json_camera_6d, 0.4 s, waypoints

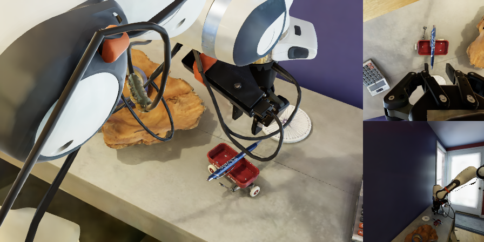R 115 -1 971, 1 67 74, -67 -54 51, 44. Camera 862, 0 -67 -74
{"arm": {"position": [0.115, -0.001, 0.971], "rotation": [-0.743, 0.502, -0.444, -0.670, -0.544, 0.506], "gripper": 0.044}}

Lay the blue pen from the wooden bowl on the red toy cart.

{"arm": {"position": [0.113, -0.001, 0.971], "rotation": [-0.738, 0.502, -0.451, -0.675, -0.549, 0.493], "gripper": 0.044}}
